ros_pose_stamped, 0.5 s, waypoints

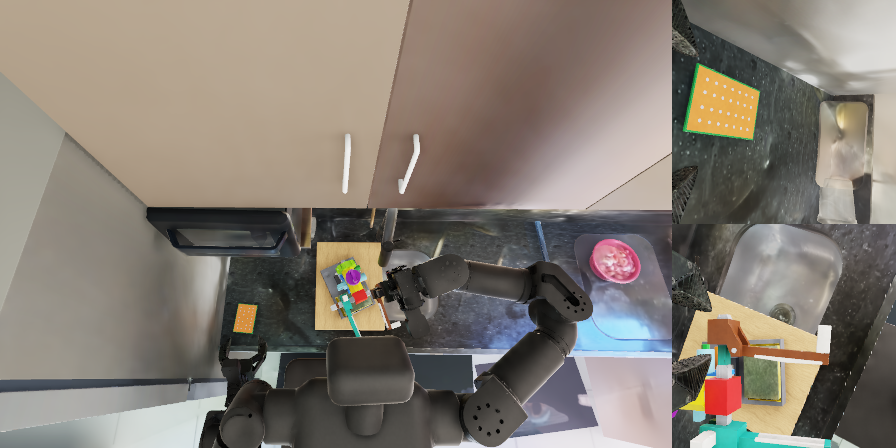R 318 -100 273, 20 6 -98, -38 93 -2, 41. L 210 361 37, 87 9 -48, 11 -99 1, 92. Camera 77 58 1347, 39 -1 -92, 0 -100 1
right_pose: {position: {x: 0.3175, y: -0.1004, z: 0.2732}, orientation: {x: -0.193, y: 0.976, z: 0.009, w: 0.105}}
right_gripper: {position: 0.0412}
left_pose: {position: {x: 0.2103, y: 0.3607, z: 0.0372}, orientation: {x: -0.858, y: -0.050, z: -0.511, w: 0.022}}
left_gripper: {position: 0.0924}

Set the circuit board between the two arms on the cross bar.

right_pose: {position: {x: 0.3175, y: -0.1002, z: 0.2731}, orientation: {x: -0.193, y: 0.976, z: 0.009, w: 0.105}}
right_gripper: {position: 0.0409}
left_pose: {position: {x: 0.2174, y: 0.3667, z: 0.0287}, orientation: {x: -0.853, y: -0.042, z: -0.520, w: 0.024}}
left_gripper: {position: 0.0920}
